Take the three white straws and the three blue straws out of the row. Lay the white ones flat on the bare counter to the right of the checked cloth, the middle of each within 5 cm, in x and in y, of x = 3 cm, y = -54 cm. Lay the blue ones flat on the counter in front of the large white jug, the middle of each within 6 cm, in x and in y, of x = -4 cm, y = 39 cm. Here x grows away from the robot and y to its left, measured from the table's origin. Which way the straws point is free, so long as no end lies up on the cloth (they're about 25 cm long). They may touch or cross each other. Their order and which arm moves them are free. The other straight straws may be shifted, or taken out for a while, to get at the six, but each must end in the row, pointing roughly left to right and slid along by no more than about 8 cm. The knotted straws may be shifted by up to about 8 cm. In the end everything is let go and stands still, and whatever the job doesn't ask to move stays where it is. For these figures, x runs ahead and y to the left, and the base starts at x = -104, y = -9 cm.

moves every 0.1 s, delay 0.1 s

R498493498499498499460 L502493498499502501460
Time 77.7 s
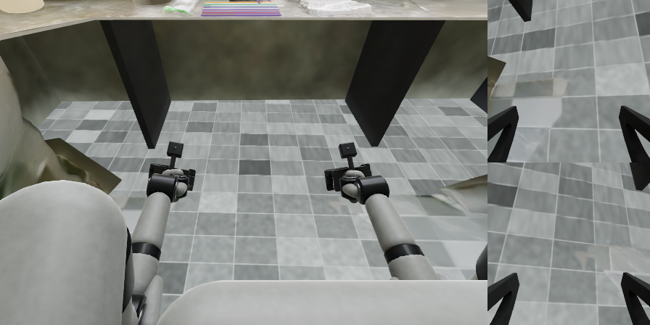C546 R583651382511564576598481502089e574600263 L442651381485565575597523500089e453600264

R499484497498496497460 L506485498498505501460
R494468494495490496460 L509469495495510503460
R492458491492487495460 L513460491492514505460
R492448491493485493475 L514451491492516505473
R491445492493484493491 L513447492492517505490
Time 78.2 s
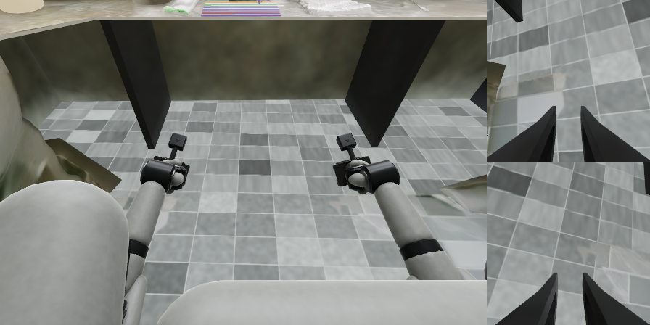C546 R579639378504571571596477518016e582597262 L445639377491572569595527484016e445597263

R491447490492484493500 L513446491492517506500
R492447490492485492500 L513447490492517507500
R490446490492485492500 L513447490492517506500
R490445490492484493500 L512446491492516506500
R492444491492484493500 L511445491492516507500
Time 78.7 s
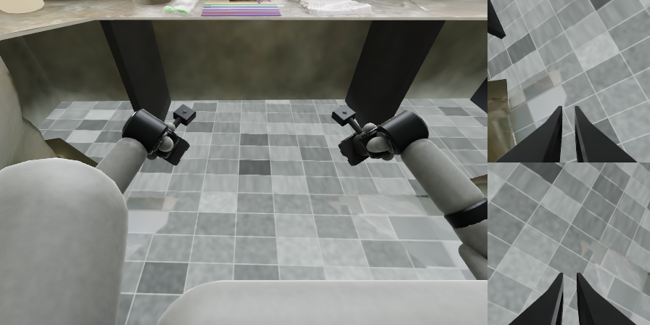C546 R571614372493581558583473548012e599579269 L452613372503581558583530454011e427579269

R493443490492485492500 L512445490492517506500
R492443490493485492500 L510444490492516506500
R492441491493485493500 L510444490492515507500
R493442491493485493500 L511444490492516507500
R492440492493485493500e500418503 L510442491492516506500e500419502
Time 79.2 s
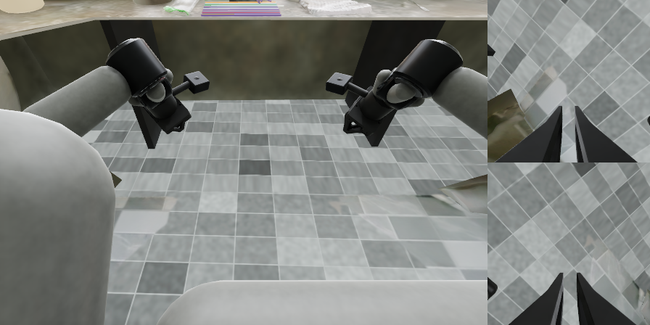C546 R563589365487591540562476575012e609547277 L460588366509591541563527427011e418547276

R494440493493486493500e494421498 L509440492493515506500e506423497
R493437493494486493500 L509437492494515506500
R492436494495485493500 L511439491493516506500
R491439493495485493500 L511442490492516506500
R489441492494485493500 L513443490493516506500
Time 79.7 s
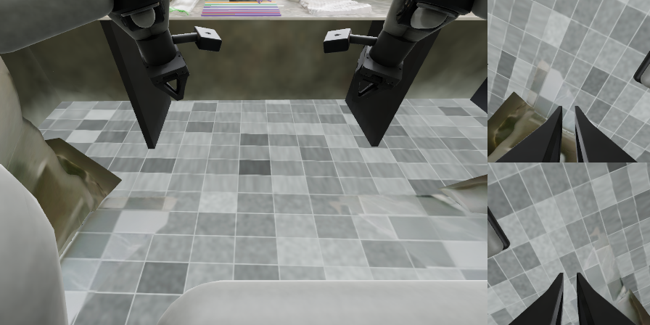C546 R559563358490597520537485592012e605514276 L466562359509597522538517409011e422514275

R487443491493484494500 L516444489493516506500
R487442491494485494500 L515446488492516506500
R488444490493485493500e475463492 L514447488491516506500e526462493
R488451491493486494500e466455486 L513453489492515506500e535453485
R488454491495488496500 L513454490494513505500
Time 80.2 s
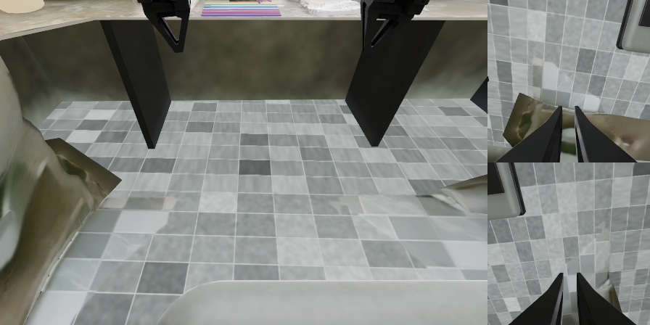C546 R553538353497600502509498600012e595496273 L471537354503600504510504401011e431497273

R491467495499493498500 L510467494499508503500
R494482499502497499500e488487493 L507483497501503501500
R499496500 L502500498
L499502498
R501498501 L499502498
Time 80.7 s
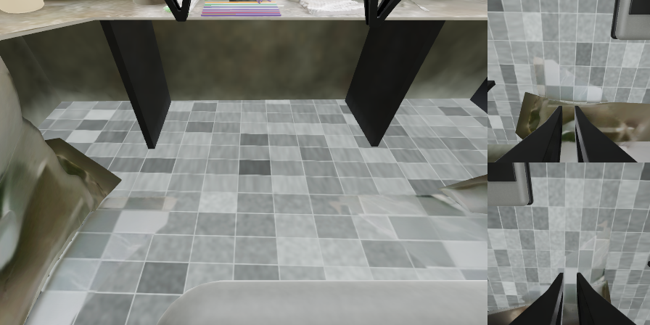C546 R550528350501600499500501600012e585485269 L475526353500600503500503400011e441486268

L499502498
L498502499
L499501499
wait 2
B505501501
B510501501
B514502501
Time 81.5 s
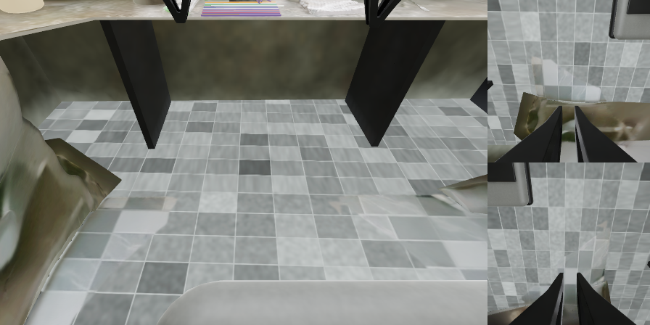C546 R550528351501600499500501600012e585485269 L475526352500600501500501400011e441486269

B518503500
B519503500
B519503500
B519503500
B519503500
